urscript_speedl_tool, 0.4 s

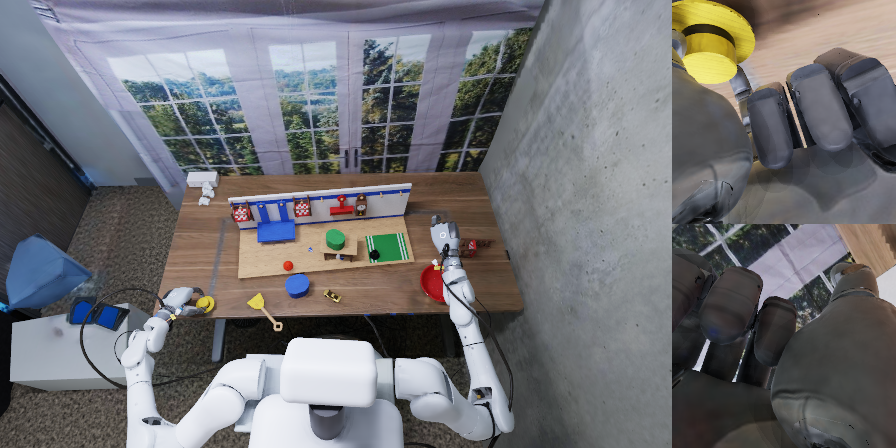R 388 1118 728, 38 58 72, 7 76 -65, 42, tips -59 -132 244, -56 -183 245, -21 -128 155, -1 -126 152, 16 -134 143. L -515 1342 517, 20 98 6, -36 2 93, 37, tips -74 150 217, -74 197 217, -33 154 119, -11 157 116, 4 170 108. Camera 1381, 0 83 55, 100 0 0

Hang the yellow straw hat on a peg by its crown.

speedl(in_tool([0.000, 0.000, 0.000, 0.00, 0.00, 0.00]), a=5) # right
rq_move(138) # right
set_thumb([0.000, 0.000, 0.000]) # right
set_index([0.000, 0.000, 0.000]) # right
set_middle([0.000, 0.000, 0.000]) # right
set_ring([0.000, 0.000, 0.000]) # right
set_little([0.000, 0.000, 0.000]) # right
speedl(in_tool([-0.003, 0.000, -0.025, 0.00, 0.00, 0.00]), a=5) # left
rq_move(255) # left
set_thumb([0.000, 0.000, 0.000]) # left
set_index([0.000, 0.000, 0.000]) # left
set_middle([0.000, 0.000, 0.000]) # left
set_ring([0.000, 0.000, 0.000]) # left
set_little([0.000, 0.000, 0.000]) # left
